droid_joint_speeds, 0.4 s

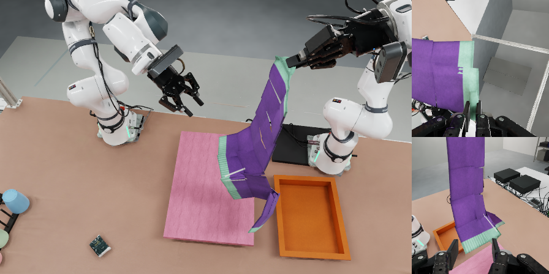R joints 34 -48 23 -141 42 150 -25, 234 -67 587, 39 75 -53, 87 -49 -6, 51. L joints -22 -27 -4 -87 -47 109 -64, 332 165 889, 26 -87 -41, 37 -30 88, 11. Camera 854 64 1334, -57 -9 -82, -16 99 0

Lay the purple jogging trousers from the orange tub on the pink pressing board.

[-0.21, -0.15, 0.22, -0.10, 0.21, -0.05, 0.97, 0.44, 0.00, 0.00, 0.00, 0.00, 0.00, 0.00, 0.00, 1.00]
